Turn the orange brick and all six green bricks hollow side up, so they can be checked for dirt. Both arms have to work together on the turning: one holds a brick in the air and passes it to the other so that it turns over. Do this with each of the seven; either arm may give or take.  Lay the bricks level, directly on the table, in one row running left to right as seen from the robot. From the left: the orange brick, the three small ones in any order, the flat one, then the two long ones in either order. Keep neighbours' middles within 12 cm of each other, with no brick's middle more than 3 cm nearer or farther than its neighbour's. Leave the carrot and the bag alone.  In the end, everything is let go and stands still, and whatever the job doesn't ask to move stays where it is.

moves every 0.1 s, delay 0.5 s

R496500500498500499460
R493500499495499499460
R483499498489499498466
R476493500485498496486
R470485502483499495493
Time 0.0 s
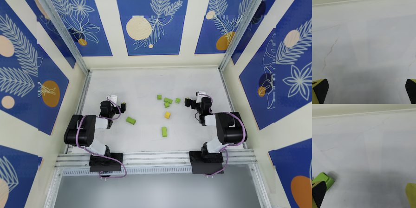C560 R563722389486544589599511510093 L426727384509549586599503488093

R471488499479500494500
R473497492474501493500
R476503488472502493500
R476507486470502492500
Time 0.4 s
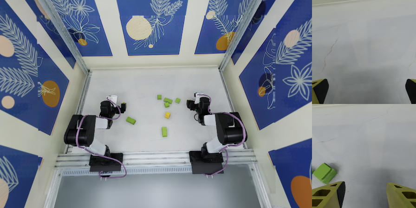C560 R559725387484552584599511512044 L426727384509549586599503488093

R476512483468502491500
R476512481468502491500
R477509480469501490500
R477507480469501490500
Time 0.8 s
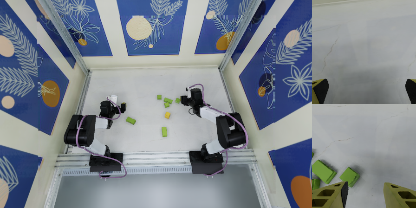C560 R546719390482565574598508516041 L426727384509549586599503488093

R477506479469501490500
R479505478469501490500
R483505476471501490500
R488505475475501492500
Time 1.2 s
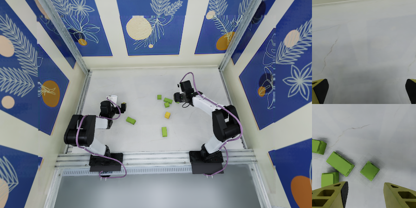C560 R536719389485581556598507517041 L426727384509549586599503488093

R491504474477501493500
R493503475479501494500
R492502479482500495500
R493502479484500496500
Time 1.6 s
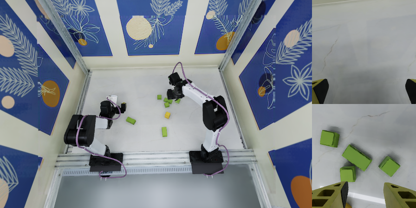C560 R524719390491594532598503518041 L426727384509549586599503488093

R494502479485500496500
R496501481487501497500
R496501483487501497500
R495501483487501497500
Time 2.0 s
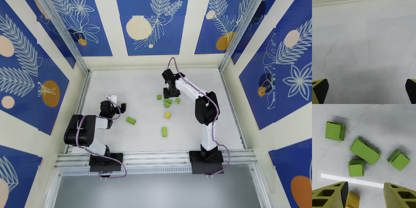C560 R520719388496598518598501518041 L426727384509549586599503488093

R495501484488500497500
R497502483489500497500
R500502483490501497500
R501501485492501498500
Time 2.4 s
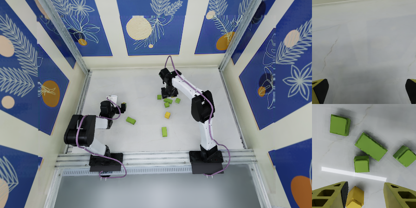C560 R517719387498599510598500519041 L426727384509549586599503488093

R502501486493501498500
R501501487493501498500
R501502488494501498500
R501502491495501499500
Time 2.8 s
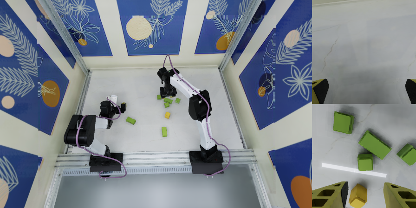C560 R515719386499600505598500520041 L426727384509549586599503488093

R502501493497500499500
R501500497
hold
hold
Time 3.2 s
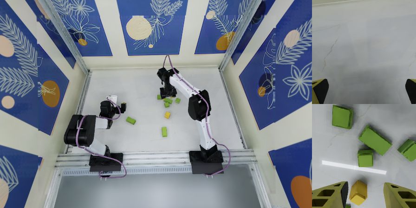C560 R515719385500600502598500519041 L426727384509549586599503488093

hold
hold
hold
R501508500501498500500
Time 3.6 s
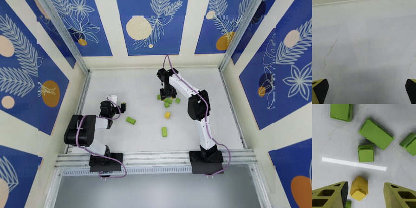C560 R516719383501600498598499519041 L426727384509549586599503488093

R501515499500496500500
R502523498500493500500
R501525500502492501500
R499525503503493502500
R497523506504495503500
R496520508505496503500
R496521508505497503500
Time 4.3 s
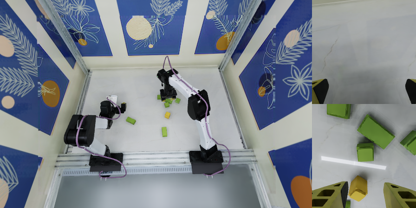C560 R516721381502600497598499519041 L426727384509549586599503488093

R497520506504497502500
R498519506503497502500
R498514506503497502500
R499514504502498501500
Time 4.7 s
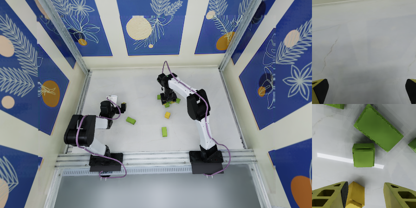C560 R517729380503600495597498523041 L426727384509549586599503488093

R499515503502498501500
R500517502
R500518502
R500517502
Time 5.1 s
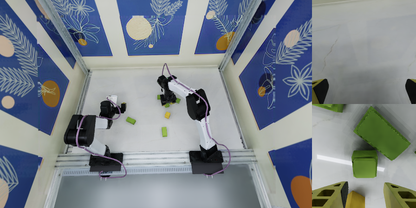C560 R517733381502600497597499524041 L426727384509549586599503488093

R500514502
R500511502
R500508502
R500508502
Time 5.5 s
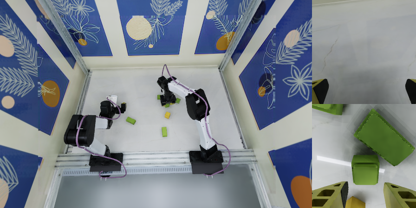C560 R516736381502600498597499524041 L426727384509549586599503488093

R501508501
R501508501
R501506501
R500503502
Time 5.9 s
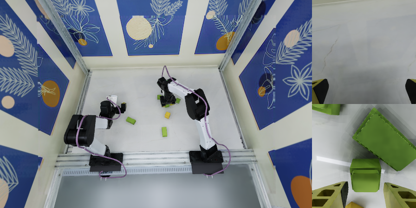C560 R516738381501600498597499524041 L426727384509549586599503488093

R500501502
hold
hold
hold
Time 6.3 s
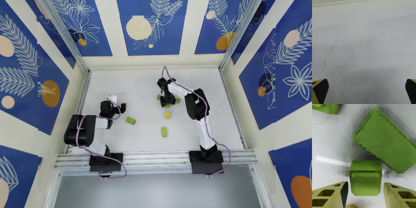C560 R516739381501600498597499525041 L426727384509549586599503488093

hold
R501500499500500500460 L504498499501503499473
R501500499500500500460 L508496498501505498473
R501500499500500500471 L518492494503512496486
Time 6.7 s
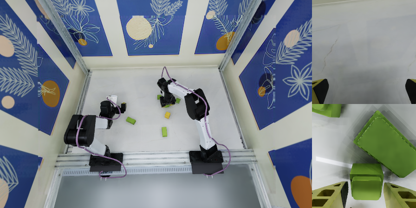C560 R516740382501600499597500526041 L426727384509549586599503488093

R501500500500500500470 L528488491504518495500
R501498500500500500470 L536483488506524493500
R501496499 L541477487508527492500
R500484499 L543475486509529491500
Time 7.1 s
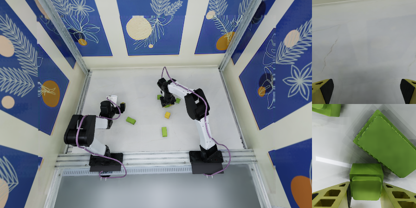C560 R516740382501600499597500526031 L426727384510549586599503487074

R500471499 L544474485510530491500
R498458497499501505490 L545473485511530491500
R495447496499501510490 L545471484512531491500
R491445492499502518490 L546470484513531491500
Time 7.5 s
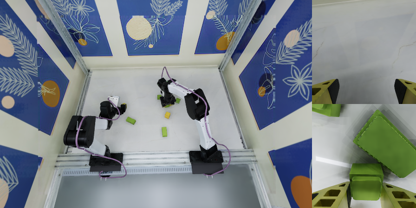C560 R516740382501600499597500526031 L433726382524548584596498474067

R489442490499503524490 L546470484513531491500
R487444489499504528490 L547471484512532491500
R485451486498504530490 L548471485512532490500
R481458487498503531490 L547469486513532490500
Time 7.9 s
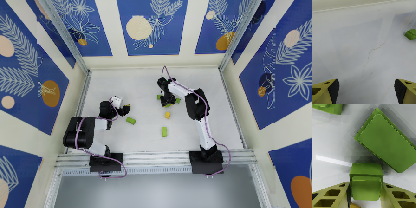C560 R516738381500600497597501526031 L444721378548541577587491451067

R478460490499503533490 L546470485513532490500
R476460493501503534490 L544470484512532490500
R475459494502504535490 L543471482512531490500
R475459496502504536490 L542472481511531490500
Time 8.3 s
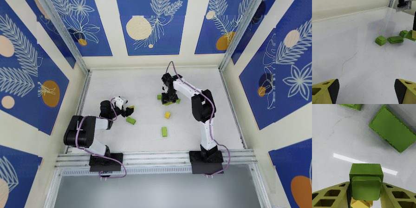C560 R515726378481598494596520522031 L455716374570531565570487430067

R474458497502505536490 L542473480510531490500
R474457498502505536490 L540474480508530490500
R475456498503505536490 L537476480508529490500
R475454499503504537490 L528481482506524492500
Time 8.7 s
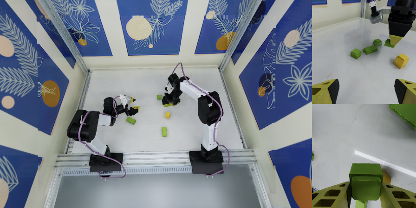C560 R512722372457590489588544515031 L467710372587519545547489413067

R476453499504504537490 L521485485504519494500
R477452500504504537490 L512489488503512496500
R478450500504504537490 L507492491502508498500
R479448502505504537490 L504496494500506499500
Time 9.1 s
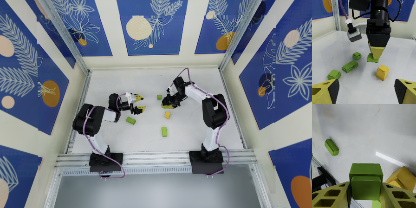C560 R509720368436576488576565509031 L478705369597509524524494403067

R481447503506503535490 L503498495499505499500
R484447505508502530490 L503498496499504499500
R486446506509500527490 L503499497500504499500
R487447505510500525490 L503500498
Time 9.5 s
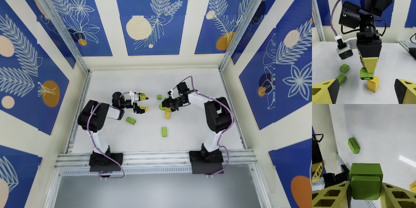C560 R504717363416553491553585499031 L486700365600502506506498400067

R489453501509499523490 L502500498
R490461498507498520490
R490467497507498518490
R491468496507498516490
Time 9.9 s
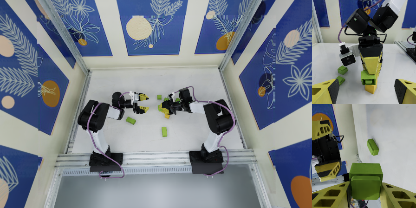C560 R501715361406533496533594491031 L486699365600501504504498400067

R493470497507498513490
R495472498508498509490
R496476499508498507490
R496481498507498505490
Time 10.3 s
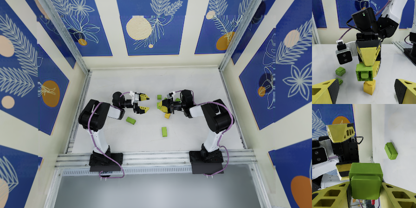C560 R498708363401514501513599492031 L486699364600500501501499400067

R497484498506498504490
R497486498505498503490
R497488498504498503490
R498490499504498502490
